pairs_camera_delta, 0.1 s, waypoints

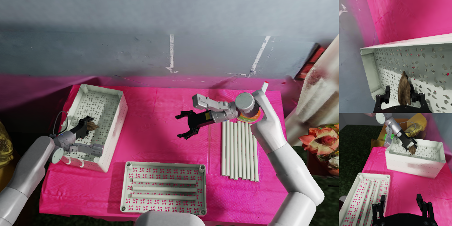R 41 49 960, -86 29 42, -8 -89 46, 69. L -354 51 1133, 29 -34 89, -24 88 41, 43. Camera 1177, 0 -46 -89

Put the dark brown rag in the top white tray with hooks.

R: position x=+0 y=+0 z=+0 rotation rx=-0.1 ry=+0.4 rz=+0.2 grip=+1 | L: position x=+0 y=+0 z=+0 rotation rx=-0.1 ry=+0.0 rz=-0.1 grip=+1
